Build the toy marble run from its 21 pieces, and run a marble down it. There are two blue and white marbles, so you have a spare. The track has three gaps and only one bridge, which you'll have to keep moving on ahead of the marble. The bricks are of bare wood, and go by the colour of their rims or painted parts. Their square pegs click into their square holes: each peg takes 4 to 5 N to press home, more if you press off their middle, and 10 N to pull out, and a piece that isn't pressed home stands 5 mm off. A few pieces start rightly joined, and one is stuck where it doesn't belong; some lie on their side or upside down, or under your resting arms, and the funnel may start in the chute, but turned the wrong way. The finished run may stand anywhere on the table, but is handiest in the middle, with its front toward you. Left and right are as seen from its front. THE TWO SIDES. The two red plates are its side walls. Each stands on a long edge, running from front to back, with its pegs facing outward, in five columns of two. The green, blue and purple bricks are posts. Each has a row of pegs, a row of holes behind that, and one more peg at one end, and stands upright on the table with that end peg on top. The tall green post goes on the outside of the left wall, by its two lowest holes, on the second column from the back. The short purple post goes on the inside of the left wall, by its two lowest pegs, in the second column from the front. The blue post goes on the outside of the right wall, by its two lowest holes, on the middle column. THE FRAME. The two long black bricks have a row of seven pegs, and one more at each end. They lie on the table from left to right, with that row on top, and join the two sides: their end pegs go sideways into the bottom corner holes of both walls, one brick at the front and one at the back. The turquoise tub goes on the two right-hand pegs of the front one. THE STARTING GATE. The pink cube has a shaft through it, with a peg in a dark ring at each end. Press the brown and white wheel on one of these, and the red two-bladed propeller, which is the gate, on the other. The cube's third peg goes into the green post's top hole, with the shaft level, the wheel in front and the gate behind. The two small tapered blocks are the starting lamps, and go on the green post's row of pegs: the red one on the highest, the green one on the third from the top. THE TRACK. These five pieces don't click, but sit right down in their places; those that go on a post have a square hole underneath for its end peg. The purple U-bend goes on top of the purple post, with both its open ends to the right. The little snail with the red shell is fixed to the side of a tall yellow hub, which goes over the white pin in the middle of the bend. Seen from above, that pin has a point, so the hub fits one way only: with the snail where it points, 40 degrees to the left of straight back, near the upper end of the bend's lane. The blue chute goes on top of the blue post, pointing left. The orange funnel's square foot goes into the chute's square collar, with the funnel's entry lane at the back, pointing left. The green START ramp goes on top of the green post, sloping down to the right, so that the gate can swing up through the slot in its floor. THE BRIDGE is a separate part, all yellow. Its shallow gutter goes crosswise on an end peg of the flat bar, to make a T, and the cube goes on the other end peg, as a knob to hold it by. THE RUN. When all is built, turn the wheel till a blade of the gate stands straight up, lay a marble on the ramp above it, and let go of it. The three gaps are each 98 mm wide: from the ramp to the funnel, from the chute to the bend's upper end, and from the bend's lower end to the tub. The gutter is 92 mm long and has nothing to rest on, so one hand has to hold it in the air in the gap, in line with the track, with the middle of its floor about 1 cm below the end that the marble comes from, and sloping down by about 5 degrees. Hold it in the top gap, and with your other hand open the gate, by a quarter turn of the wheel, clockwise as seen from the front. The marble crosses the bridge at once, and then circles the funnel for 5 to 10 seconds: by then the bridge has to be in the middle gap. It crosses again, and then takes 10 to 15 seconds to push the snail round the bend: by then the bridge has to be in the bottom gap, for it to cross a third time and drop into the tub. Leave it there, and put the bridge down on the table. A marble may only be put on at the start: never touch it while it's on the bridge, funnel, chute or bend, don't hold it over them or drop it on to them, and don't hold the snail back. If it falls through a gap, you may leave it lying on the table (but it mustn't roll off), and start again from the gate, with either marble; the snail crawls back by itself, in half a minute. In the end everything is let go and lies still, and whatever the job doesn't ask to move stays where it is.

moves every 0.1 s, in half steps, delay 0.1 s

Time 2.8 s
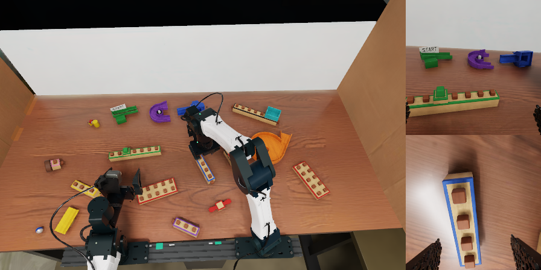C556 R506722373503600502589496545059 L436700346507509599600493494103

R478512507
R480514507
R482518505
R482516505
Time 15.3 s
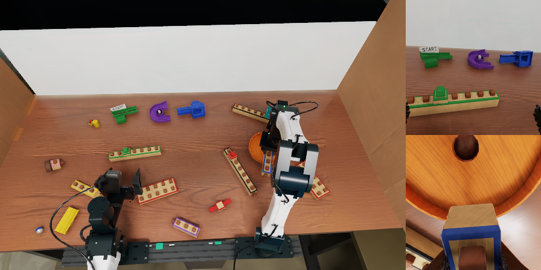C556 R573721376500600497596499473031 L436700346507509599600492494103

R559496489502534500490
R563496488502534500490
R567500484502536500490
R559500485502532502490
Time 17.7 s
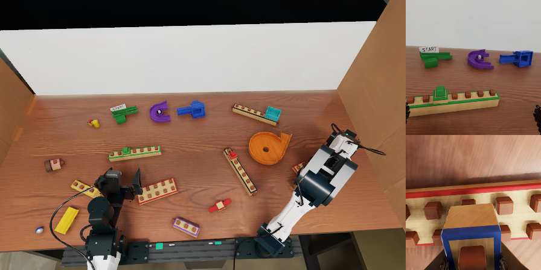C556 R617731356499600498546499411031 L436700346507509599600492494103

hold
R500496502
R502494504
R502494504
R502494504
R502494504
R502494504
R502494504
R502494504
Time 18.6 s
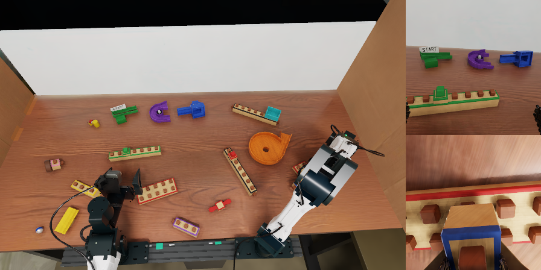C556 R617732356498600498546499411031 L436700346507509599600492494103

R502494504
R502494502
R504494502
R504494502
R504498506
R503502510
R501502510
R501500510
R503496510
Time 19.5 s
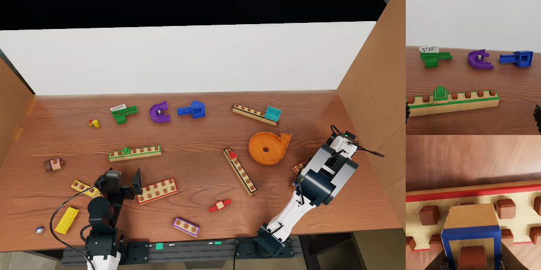C556 R617732356497600498545499411031 L436700346507509599600492494103

R503496510
R503496510
R503496510
R503496510
R503496510
R503496510
R502496508
R502498506
R502498506
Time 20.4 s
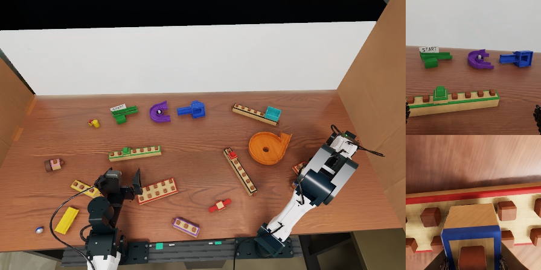C556 R618732356498600499545500411031 L436700346507509599600492494103

R500498506
R500498506
R500498504
R500498504
R500498504
R500498504
R500498504
R500498504
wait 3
R500500504
R498500506
R498502504
R498502502
R498502502
R496502500
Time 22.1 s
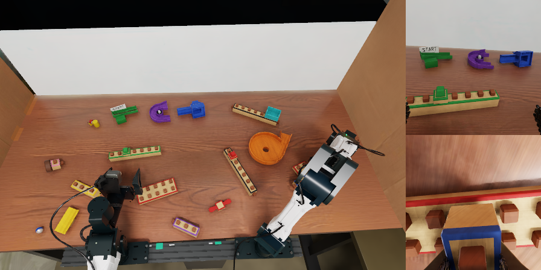C556 R618732357499600499545500411031 L436700346507509599600492494103

R496502500
R496504500
R496504500
R496502500
R496504500
R496504500
R496504500
R496504500
R496504500
R496504500
R498506500
R498504498
R498504498
R498502498
R498502498
R498502498
hold
R498502498
R498502498
R498502498
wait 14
R498502496
R496502496498500502490
R496502496
R496502496
hold
hold
hold
hold
hold
R498500496
R498500496
hold
R498500496
hold
hold
hold
hold
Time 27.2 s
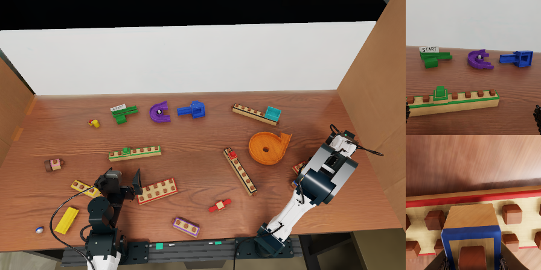C556 R618733357498600499545500411032 L436700346507509599600492494103

hold
R500502498498500502490
R498504498
R500508500
R502510500
R502512502
R502516502
R502516500
R500512500
R502508500
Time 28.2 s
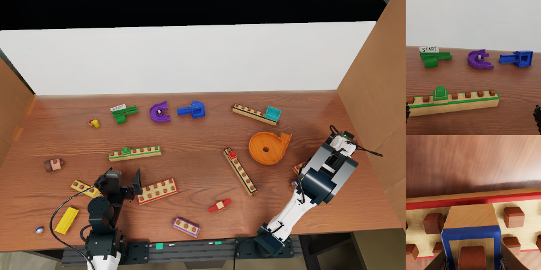C556 R617734357497600498545499411032 L436700346507509599600492494103

R502508500
R502508500
R502508500
R502508500
R502506500
R500506500
R500506500
R500506500
R500506500
R502506500
R500506500
R500504500
R502504500
R502504500
R498514498
R494524494
R491532489496500504490
R487536485494500506490
R483540481490500507490
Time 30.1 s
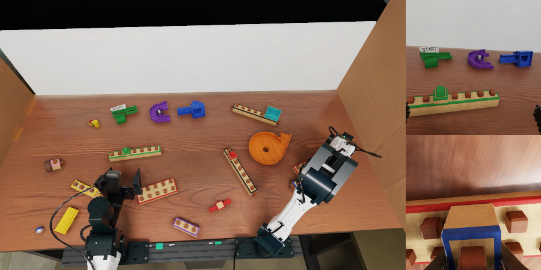C556 R617735357497600498545500411032 L436700346507509599600492494103

R479550475487500511490
R479550475487500511490
R479550477487500511490
R485536481492500508490
R491524487494500504490
R494514494498500502490
R498506498500500500490
R498504500
R500502500
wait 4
R500502500500500500514
R500500500500500500511
R500492500500500500509
R500478500
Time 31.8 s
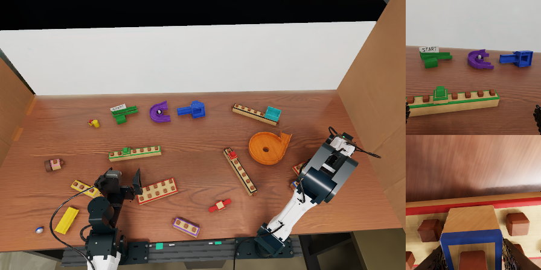C556 R617736357497600498545500411042 L436700346507509599600492494103

R502462502
R506448504
R505426510506498494500
R507406516510496493500
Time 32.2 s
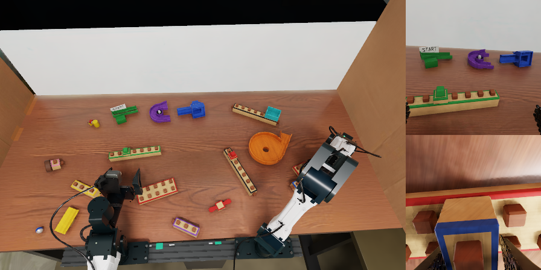C556 R616735355494600495545498411042 L436700346507509599600492494103

R483392521519482489500
R461384524527470486500
R435400518531458486500
R416428503529454490500
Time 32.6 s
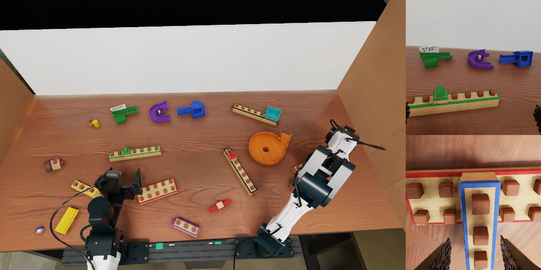C556 R612723356497600500551501414042 L436700346507509599600492494103

R436460494518466495500
R440470495520464495516
R432474492522460493516
R415472483524452493507
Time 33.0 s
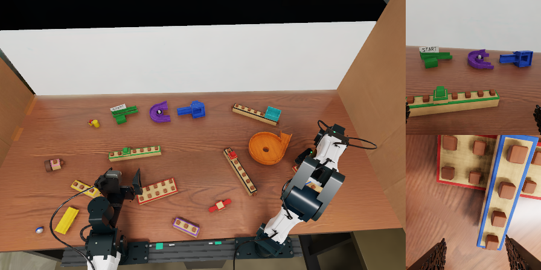C556 R601719355499600508566506425054 L436700346507509599600492494103

R413470485527450492500
R419478481527448492500
R419488479526448494500
R425494484526448494500
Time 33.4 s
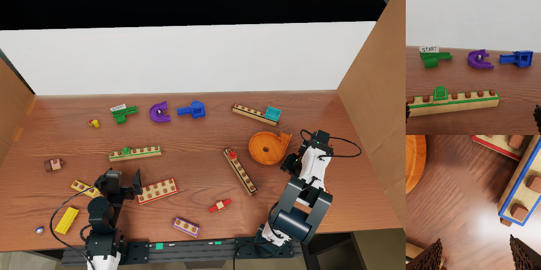C556 R588718351499598518582511444057 L436700346507509599600492494103

R426496490526448494500
R432496500527448492500
R434498506526448494500
R437498512526448494500
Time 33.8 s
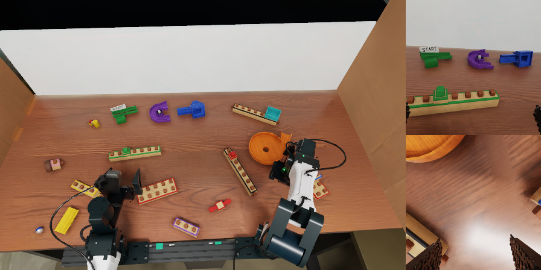C556 R577720350497596529594513468057 L436700346507509599600492494103

R439498515526448494500
R439496515526450494500
R439494515526450494500
R437494514526450494500
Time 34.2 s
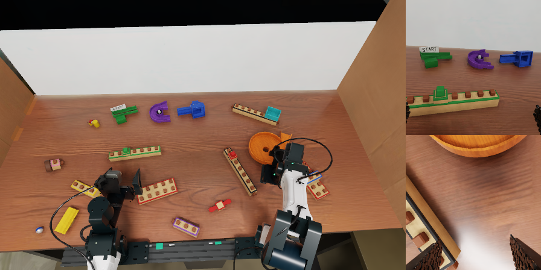C556 R568723352491592539599512494057 L436700346507509599600492494103

R437494512526450494500
R435492508526450494500
R438492504526450494500
R456488501520464495500
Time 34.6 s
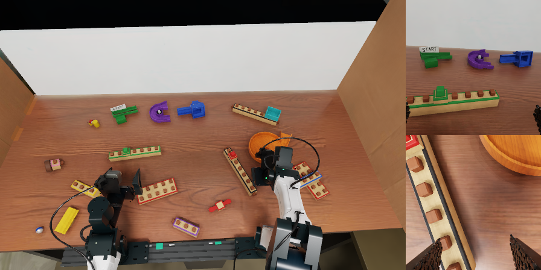C556 R559724354484587547598507519057 L436700346507509599600492494103

R460490502518468497500
R462492504520470497500
R460494504520470497500
R466492500516476499500
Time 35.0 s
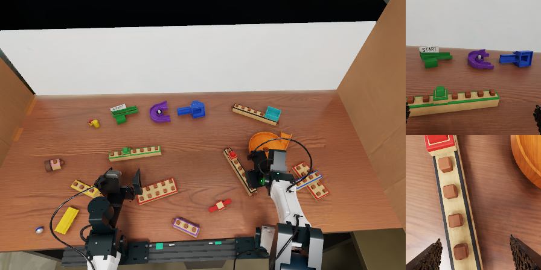C556 R553725355479584550594503535057 L436700346507509599600492494103

R474492503512482499500
R480494507510488501500
R483498509508490500500
R486504507506492500500
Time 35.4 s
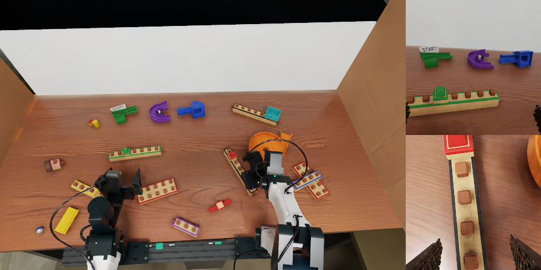C556 R550726356476582552591500541057 L436700346507509599600492494103

R484506505504492500500
R488502503504494500500
R492496500
R494494500
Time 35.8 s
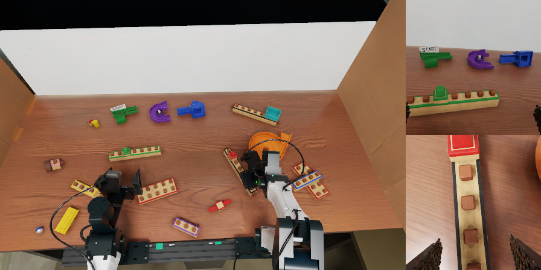C556 R549728357475581552590500543057 L436700346507509599600492494103

R494492500
R494492500
R496492500
R496492500
R496490500
R496490500
R496490502
R496490502
R496490502
R496490502
R496490502
R494496506
R491504510
R489518515
R489534517
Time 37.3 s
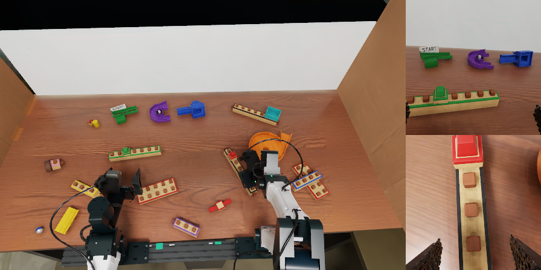C556 R547728359473579555589499545057 L436700346507509599600492494103

R487544519
R489548523496504502500
R491544518494506500500
R495538512494506500500
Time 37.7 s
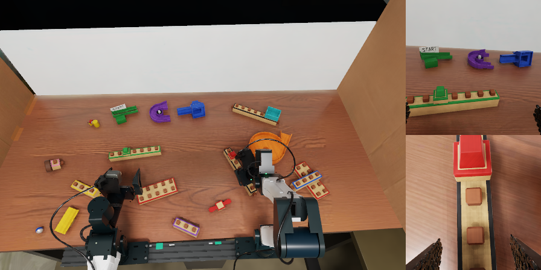C556 R544734364472579555588499547057 L436700346507509599600492494103

R497528510496506500500
R500522508496506500500
R502516502496506500500
R504510500496506500500
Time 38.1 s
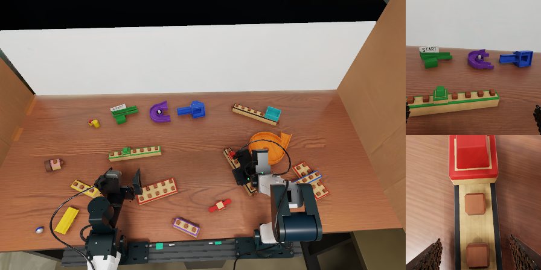C556 R543738366472579554588500547057 L436700346507509599600492494103

R504506500
R504506500
R504506500
R504504500
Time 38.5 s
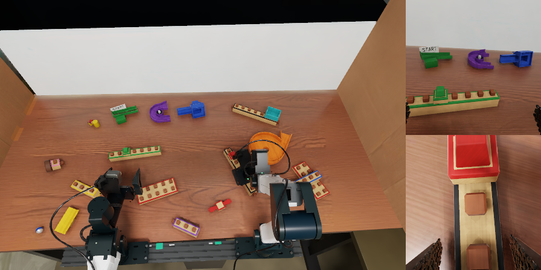C556 R542738366472580554589500546057 L436700346507509599600492494103

R504504500
R504504500
R506502500
R506502500
R504504500
R504502502
R506504500
R506502500
R504504500
R508506502
R510508503
R510508501
R508506500
R508504500
R508504500
